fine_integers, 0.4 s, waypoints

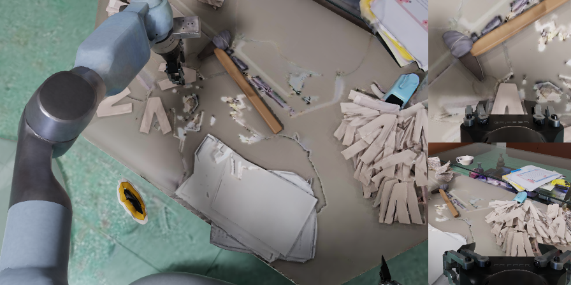R 298 -340 240, 78 20 -59, 27 -96 2, 103. L 641 221 20, 5 -17 -98, -96 -29 0, 62. Camera 120 0 1303, 27 7 -96, 26 -97 0
29796,-33991,24014,-26837,-3847,-13758,10340,64121,22062,2031,24335,-18065,2115,6179

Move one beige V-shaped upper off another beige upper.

29796,-33991,24013,-26837,-3847,-13758,10340,64029,22007,817,24297,-18079,2130,6017
